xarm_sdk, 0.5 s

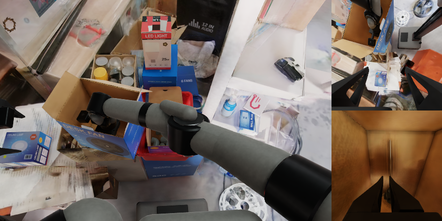R 369 250 262, -4 15 -99, 95 -29 -9, 14. L 273 420 522, 18 -41 -89, -98 -6 -17, 89. Camera 44 49 1023, 48 -3 -87, -5 -100 0
right.set_servo_cartesian([369.2, 249.8, 261.8, -175.1, -7.8, 72.6])
right.set_gripper_position(136)
left.set_servo_cartesian([273.0, 420.3, 521.7, -169.1, -24.7, -90.9])
left.set_gripper_position(842)

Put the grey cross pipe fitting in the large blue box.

right.set_servo_cartesian([376.2, 246.3, 289.5, -176.6, -7.7, 73.3])
right.set_gripper_position(137)
left.set_servo_cartesian([273.0, 420.1, 521.6, -169.2, -24.7, -90.9])
